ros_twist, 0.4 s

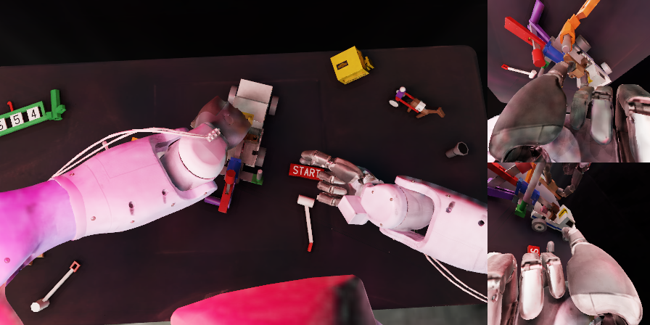R 410 -125 83, 47 88 -8, 8 5 100, 32, tips -53 -68 200, -49 -108 200, -28 -75 101, -8 -76 93, 11 -84 84. L 461 33 117, 9 13 -99, 90 -43 2, 20, tips -46 81 194, -45 110 193, -28 79 97, -7 80 91, 12 87 82. Camera 240 24 946, 20 -2 -98, -11 -99 0

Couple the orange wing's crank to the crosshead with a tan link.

right_twist: {linear: {x: 0.000, y: 0.000, z: 0.000}, angular: {x: 0.00, y: 0.00, z: 0.00}}
right_gripper: {position: 0.034}
right_thumb: {thumb_x: 0.000, thumb_y: 0.000, thumb_z: 0.000}
right_index: {index_x: 0.000, index_y: 0.000, index_z: 0.000}
right_middle: {middle_x: 0.000, middle_y: 0.000, middle_z: 0.000}
right_ring: {ring_x: 0.000, ring_y: 0.000, ring_z: 0.000}
right_little: {little_x: 0.000, little_y: 0.000, little_z: 0.000}
left_twist: {linear: {x: 0.002, y: 0.005, z: -0.015}, angular: {x: 0.00, y: 0.00, z: 0.00}}
left_gripper: {position: 0.000}
left_thumb: {thumb_x: 0.000, thumb_y: 0.000, thumb_z: 0.000}
left_index: {index_x: 0.000, index_y: 0.000, index_z: 0.000}
left_middle: {middle_x: 0.000, middle_y: 0.000, middle_z: 0.000}
left_ring: {ring_x: 0.000, ring_y: 0.000, ring_z: 0.000}
left_little: {little_x: 0.000, little_y: 0.000, little_z: 0.000}
